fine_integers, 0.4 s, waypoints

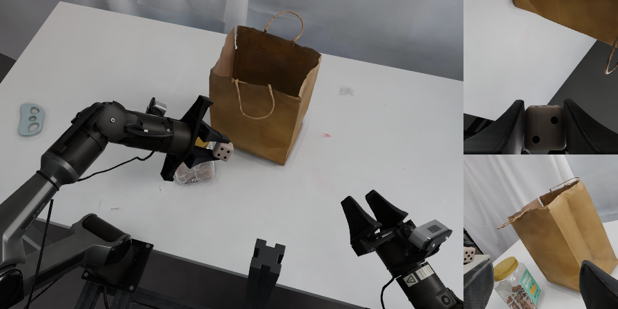R 161 -146 260, 73 68 3, 60 -61 -51, 66. L 192 126 269, 41 -66 -63, 63 -29 72, 29. Camera -179 -7 909, 49 14 -86, 28 -96 1
16115,-14600,25964,-17239,-1891,-14299,6555,19205,12627,26867,20051,10296,871,2934

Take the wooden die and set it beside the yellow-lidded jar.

16554,-10878,32464,-14332,-481,-11586,6512,20627,2166,34282,15414,10714,-2420,0
